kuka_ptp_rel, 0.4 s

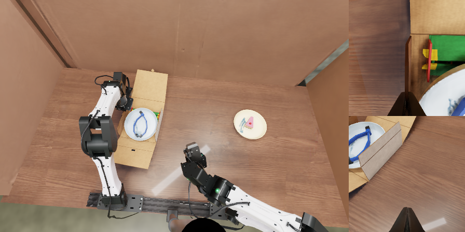R joints 62 60 29 -10 31 23, 221 -26 170, 79 33 -52, 40 -92 2, 0. L joints 6 125 103 -60 -6 12, 452 315 88, 13 10 -99, -10 -99 -11, 3. Camera 17 28 932, 44 2 -90, 8 -100 2

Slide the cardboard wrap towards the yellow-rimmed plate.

R: PTP_REL {A1 1.17, A2 0.30, A3 0.15, A4 -0.59, A5 2.08, A6 1.88}
L: PTP_REL {A1 -5.99, A2 0.68, A3 1.11, A4 0.12, A5 -1.18, A6 -0.84}
L: GRIP(0.0)
